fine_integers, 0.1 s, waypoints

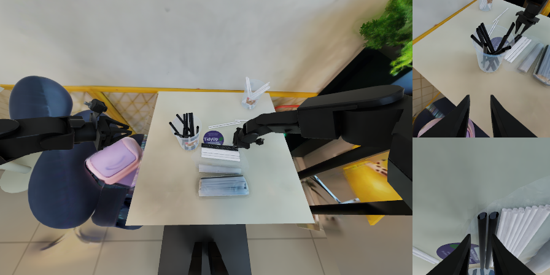R 534 -144 31, 3 25 -97, -99 11 0, 25. L 467 292 264, 47 -62 -63, -79 -61 0, 25. Base. Camera 219 25 654, 50 -2 -87, 0 -100 3
53413,-14392,3142,-19641,21848,2543,2522,46746,29186,26441,22693,-11162,10868,2547,0,0,0

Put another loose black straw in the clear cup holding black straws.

53465,-14337,3070,-19652,21811,2582,1698,46671,29138,26374,22818,-11229,10744,2636,0,0,1
